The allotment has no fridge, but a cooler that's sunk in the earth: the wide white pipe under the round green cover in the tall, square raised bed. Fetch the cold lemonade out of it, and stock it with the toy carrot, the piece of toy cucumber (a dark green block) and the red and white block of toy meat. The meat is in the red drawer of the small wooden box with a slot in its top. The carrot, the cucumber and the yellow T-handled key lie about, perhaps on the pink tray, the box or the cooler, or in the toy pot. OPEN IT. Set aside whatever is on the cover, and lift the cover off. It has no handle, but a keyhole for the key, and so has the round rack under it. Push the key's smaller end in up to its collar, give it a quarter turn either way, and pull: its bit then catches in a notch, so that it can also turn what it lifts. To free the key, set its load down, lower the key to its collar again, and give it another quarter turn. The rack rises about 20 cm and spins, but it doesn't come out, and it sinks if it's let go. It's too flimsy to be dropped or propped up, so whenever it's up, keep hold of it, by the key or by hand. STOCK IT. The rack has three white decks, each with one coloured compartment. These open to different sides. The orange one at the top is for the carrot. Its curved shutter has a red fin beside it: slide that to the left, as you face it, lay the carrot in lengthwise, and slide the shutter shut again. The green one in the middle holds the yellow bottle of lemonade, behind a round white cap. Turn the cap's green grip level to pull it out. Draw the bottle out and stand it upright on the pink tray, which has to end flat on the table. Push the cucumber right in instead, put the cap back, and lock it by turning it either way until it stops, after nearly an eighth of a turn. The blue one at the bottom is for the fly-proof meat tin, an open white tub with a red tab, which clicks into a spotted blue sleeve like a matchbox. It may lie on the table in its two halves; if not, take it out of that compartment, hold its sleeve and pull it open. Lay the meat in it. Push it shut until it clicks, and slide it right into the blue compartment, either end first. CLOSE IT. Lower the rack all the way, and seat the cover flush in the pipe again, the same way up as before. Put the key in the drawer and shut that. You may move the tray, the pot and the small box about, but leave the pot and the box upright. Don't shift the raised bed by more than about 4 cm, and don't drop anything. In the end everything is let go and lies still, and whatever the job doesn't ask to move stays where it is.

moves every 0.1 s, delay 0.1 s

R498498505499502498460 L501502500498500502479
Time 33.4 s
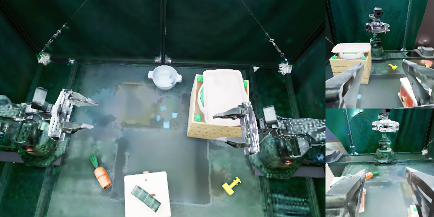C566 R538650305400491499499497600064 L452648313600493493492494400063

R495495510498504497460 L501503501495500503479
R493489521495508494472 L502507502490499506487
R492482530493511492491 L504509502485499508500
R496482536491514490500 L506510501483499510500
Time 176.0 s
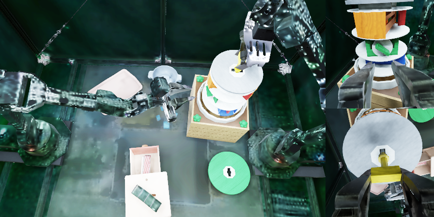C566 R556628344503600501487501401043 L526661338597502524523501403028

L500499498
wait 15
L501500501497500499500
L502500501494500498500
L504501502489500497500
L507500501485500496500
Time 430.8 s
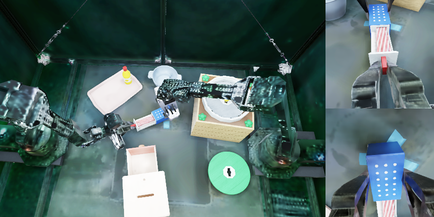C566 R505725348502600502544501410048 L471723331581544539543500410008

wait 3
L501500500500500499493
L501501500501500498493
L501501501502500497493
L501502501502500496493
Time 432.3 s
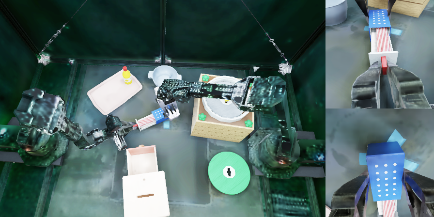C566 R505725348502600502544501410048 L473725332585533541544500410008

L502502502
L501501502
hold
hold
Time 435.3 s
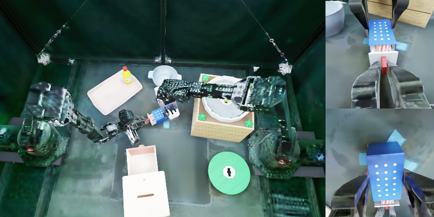C566 R505725348502600502544501410048 L486726339586532541544499410008

L508501505
L508501505
L508500505
L506500504
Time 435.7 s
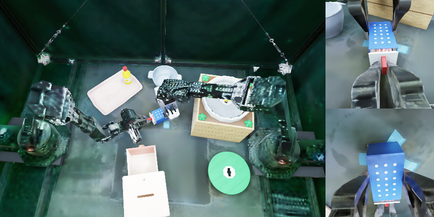C566 R505725348502600502544501410048 L488726340586532541544498410008

L505501504
L504501503
L503501502
L502500502
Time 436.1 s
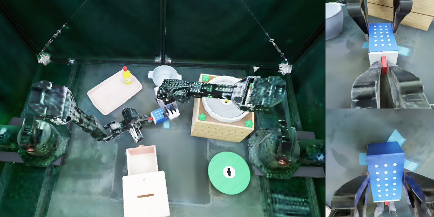C566 R505725348502600502544501410048 L489726340586531541544498410008

L502500501
L502500502
L502500501
L502500501
hold
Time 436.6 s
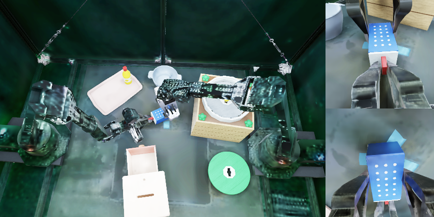C566 R505725348502600502544501410048 L489726340585532541543499410008

hold
hold
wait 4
R499500499500500500514
R500501499500500500513
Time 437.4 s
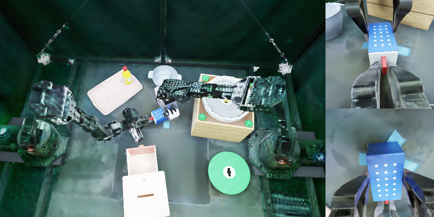C566 R505725348502600502544501410048 L490726341585532541544499410008

R500501499499500500511
R499496500 L498501498
R499496501 L498501497
R500496502 L498501497
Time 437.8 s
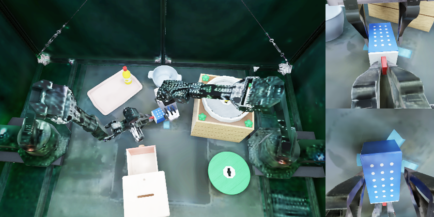C566 R504726347502600501544500410059 L490725341585531542544499410008

R499490502 L499501497
R499483503 L499501497
R499469502 L499501498
R497457502 L498501499
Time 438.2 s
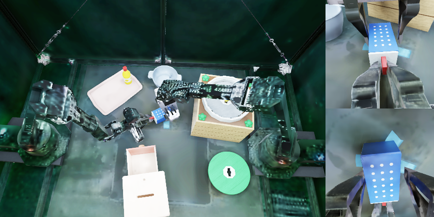C566 R505725346504600500544498410059 L490725341585531541544499410008

R496464502
R498464502501495502500
R502462503501491502500
R505458504501486502500
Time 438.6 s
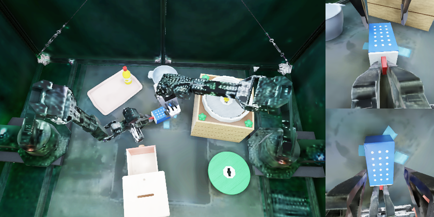C566 R505715346504600500548498412059 L490726341585532541544499410008

R506460506501483502500
R508463507500480502500 L499497500
R509464507500480502500 L499494499
R510465507501480502500 L498487498
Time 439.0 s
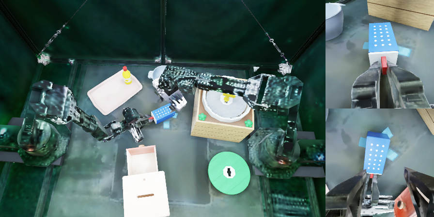C566 R508704347503600500567498426059 L490726341585532542544499410008

R509466506501480503500 L497480498
R509467505501479503500 L498477496
R509468506501479502500 L497476497
R510469506500480502500 L498481497
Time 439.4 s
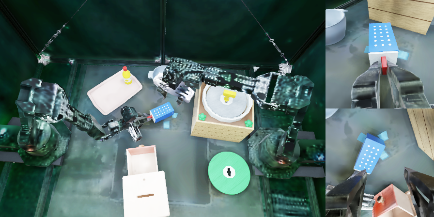C566 R512693348502600500587498451059 L488719340585532542544500410008

R511470506500480502500 L498485499
R511471506501480502500 L499491499
R510471506501480502500 L500495499
R510472506501480502500 L501497499
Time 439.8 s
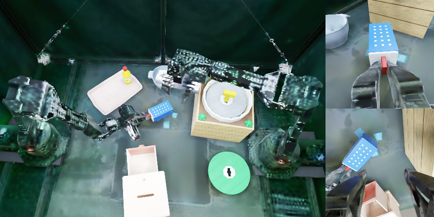C566 R516686348502600500596498473059 L487717340585532542544500410008

R511473505501479502500 L501497499
R512474505501479502500 L501497500
R511475505501480502500 L502497499
R512476506501480502500 L501498500
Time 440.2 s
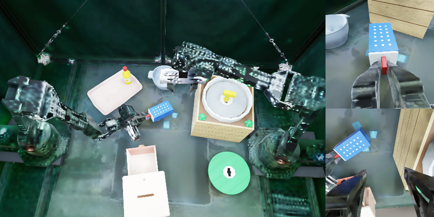C566 R520679349501600499600499501059 L487716340585532542544499410008

R511477505501480502500
R511477505501480502500 L502498500
R511478505501480502500
R512479504501479502500
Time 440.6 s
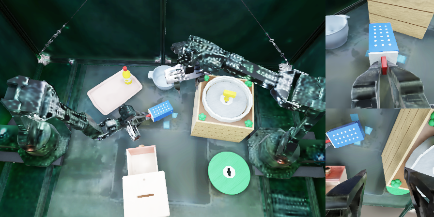C566 R524674349501600499596499528059 L487716340585532542544499410008

R512480505501480502500
R512481505501480502500
R512482505501480502500
R511483504501479502500
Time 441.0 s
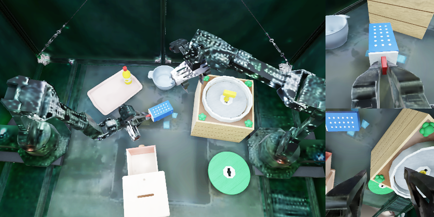C566 R529669350501600499584500554059 L487716340585532541544499410008

R512484503500479502500
R512485503500480502500
R513486503500480502500
R512489502500479501500
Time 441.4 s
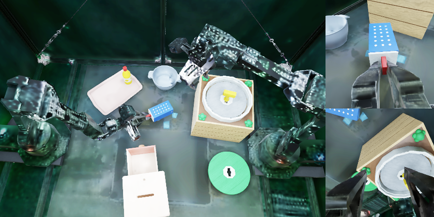C566 R533664351500600498566501575059 L487716340585532541544499410008

R513491502500479501500
R513493502500480501500
R514494502500480500500
R513494501500480500500
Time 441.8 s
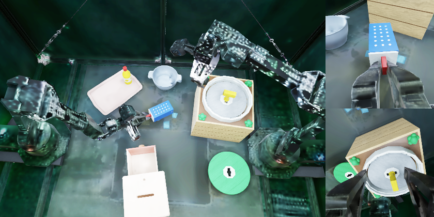C566 R537661351499600498543502590059 L487716340585532541544499410008

R513495500500479500500
R513497500499479500500
R514497501499480500500
R513499501500480500500
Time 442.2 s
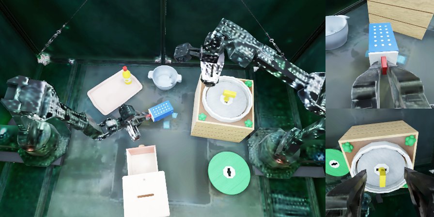C566 R541659351499600498516502599059 L487716340585532541544499410008

R513500501500480500500
R512500499500479500500
R512502500499479500500
R512502500499480500500
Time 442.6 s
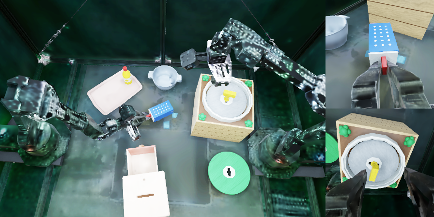C566 R545658351500600498488502599059 L487716340585532541544499410008

R512503500499480500500
R512504500499480500500
R511505499499480500500
R511506499499479500500
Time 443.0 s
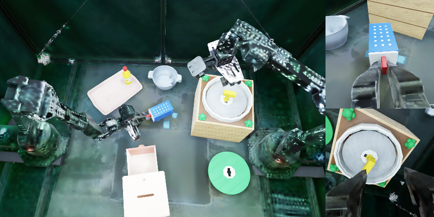C566 R549659350500600497462502592059 L487716340585532541544499410008

R511507498499479500500
R511508498499480500500
R511510498499480500500
R511510498499479500500
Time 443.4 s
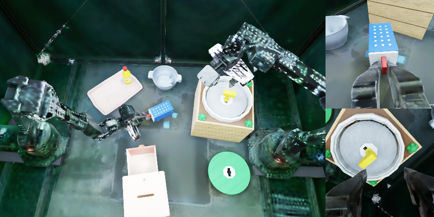C566 R552660350501600497438502578059 L487716340585532541544499410008

R511511498499479500500
R511512498499479499500
R511512498499480499500
R511514498499481499500
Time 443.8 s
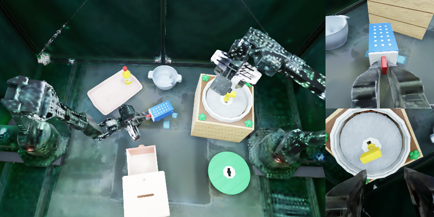C566 R556663348501600498418502558059 L487716340585532541544499410008

R510513498499482499500
R507511498499487499500
R506510498498490499500
R506510499498491499500
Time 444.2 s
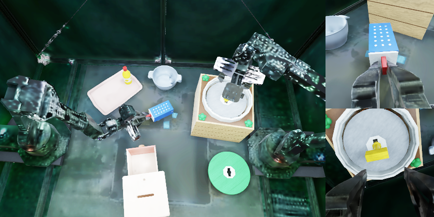C566 R559666347501600498408502539059 L487716340585532541544499410008

R506511499499490499500
R504510498498492500500
R504509499498493499500
R504509499499494499500
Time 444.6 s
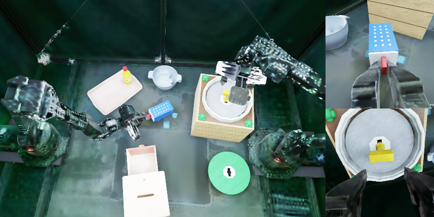C566 R561668347501600498404502527059 L487716340585532541544499410008

R503508499499496499500
R501505500
R500505500
R500505500
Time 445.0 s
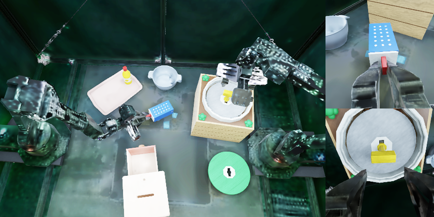C566 R561669347501600499403501523059 L487716340585532541544499410008

R500504500
R500504500
R500504500
R500504500
R500502501
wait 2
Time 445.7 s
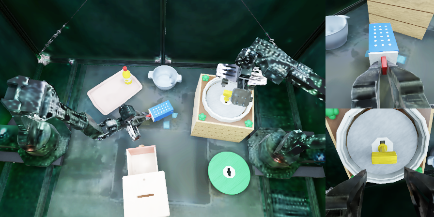C566 R562670347502600498403502523059 L487716340585532541544499410008

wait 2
R500503500
R499504499
R500510498
R499513497499501500500
R499509498
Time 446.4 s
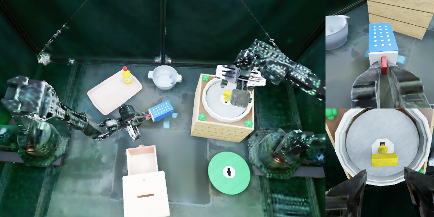C566 R562672347502600497403502523059 L487716340585532541544499410008

R499509497
R500509497
R500509497500502500500
R499507497
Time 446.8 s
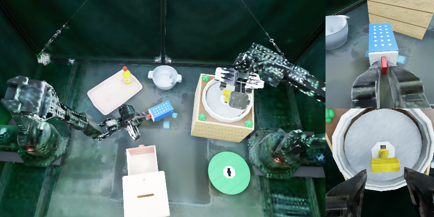C566 R562675346502600497403503524059 L487716340585532541544499410008

R499507497
R499507496
R499506497
R498505498
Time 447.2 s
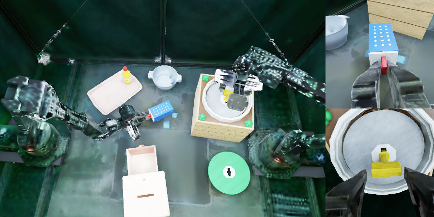C566 R562678346502600497403502525059 L487716340585532541544499410008

R499504498
R499503497
R499501497
R499500497
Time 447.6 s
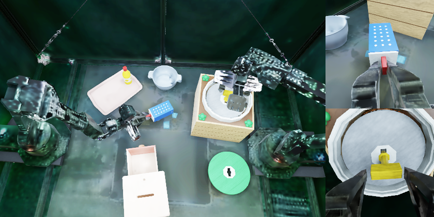C566 R562679346501600497403502525059 L487716340585532541544499410008

R499500498
R499500498
hold
R500500499500500500460
R499500499500500500460
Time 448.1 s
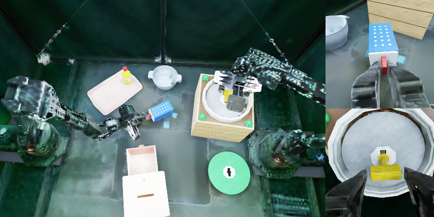C566 R561679346502600497403502525053 L487716340585532541544499410008

R500500499500500500460
R500500500500500500460
R500500500500500500460
R501500500500500500460
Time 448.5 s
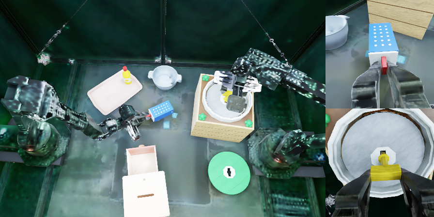C566 R561679345502600497403502525043 L487716340585532541544499410008

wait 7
L499500505501499502493
L499500510501497504493
R500498500 L500493521501494509493
R500496500 L501485531501492512493
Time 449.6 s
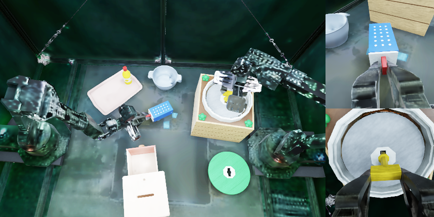C566 R561679345502600497403502525043 L487717341583535543545503411008

R500490500 L503472532498493511493
R499485500 L505463527496495509493
R499483500 L505464520495497506493
R499473501 L511452514494503502493
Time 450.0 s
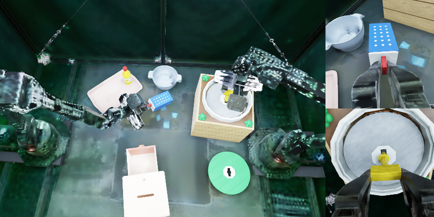C566 R561677345502600497403503525043 L488710350573548548549512414008

R499463500 L515442510493507500493
R499454501 L523433505493512496493
R499449501 L527432500492515493493
R499447500 L531437496494518491493
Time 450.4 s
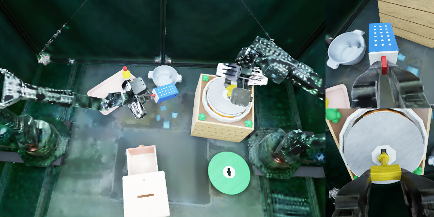C566 R561666345503600497403503525043 L493693352576553537539508408008

R499447500 L531442495496519490493
R499448500 L528454495498518491493
R498464501 L520467498499513491493
R498463501 L522470498498513490493
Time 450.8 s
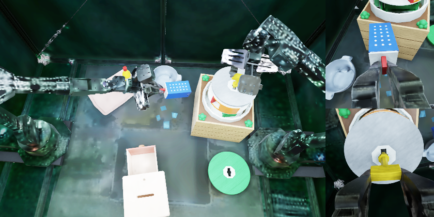C566 R561650345503600497403504525043 L502678350586549517517504402008

R498464501 L522477498496513490493
R498464500 L520484499497513491493
R499470500 L517489499499511493493
R498478501 L512490500499507494493
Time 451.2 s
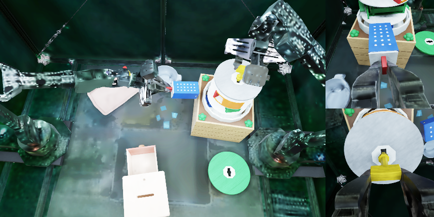C566 R561639345503600496403504525043 L508674348591542502501501400008

R498482501 L508492501499505495493
R498484501 L507493502499504496493
R498484500 L506494503499504497493
R498487501 L505493503499503497493
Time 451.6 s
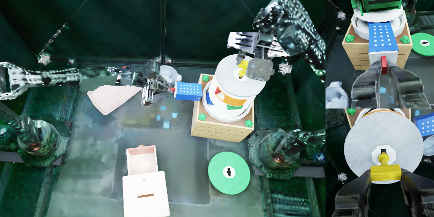C566 R561634345503600496403504525043 L510674348592539496495500400008

R498487501 L505493502500503497493
R498490501 L504492502500502497493
R498491501 L504492503500501497493
R498490501 L503491503500501497493
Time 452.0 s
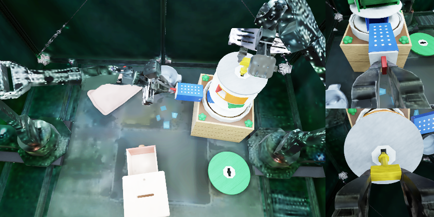C566 R561631345503600496403504525043 L511674347592539493492500400008

R498491501 L503491503
R498493501 L502491503
R498495501 L502492503
R498496501 L501494502
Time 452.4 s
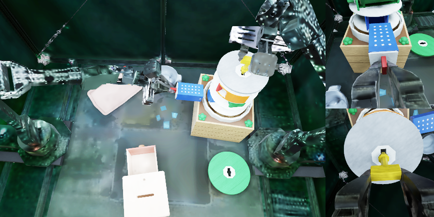C566 R561629345503600496403504525043 L511674348592538492492500400008

R498496501 L501495502
R498496501 L501497500
R499497501 L500498500
hold
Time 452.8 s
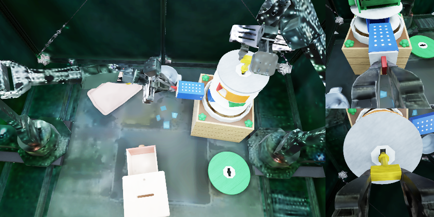C566 R561628345502600497403503525043 L512672348593537492492500400008

hold
hold
hold
L500499500500500501493
L501498500
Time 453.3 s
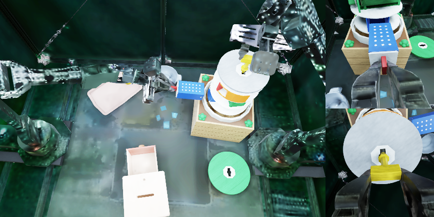C566 R561628345502600497403503525043 L512672348593537492491500400008

L502498501500499504493
L503497499500499506493
L504496499501500507493
L505495497502501507493
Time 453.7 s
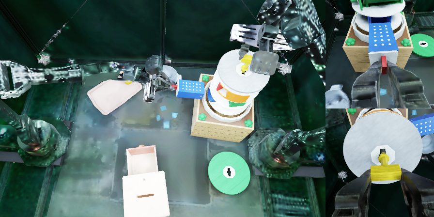C566 R561628345502600497403503525043 L512672349591541493493499400008

L505496496502501507493
L506496496502501507493
L505497497502501507493
L505498497502501507493
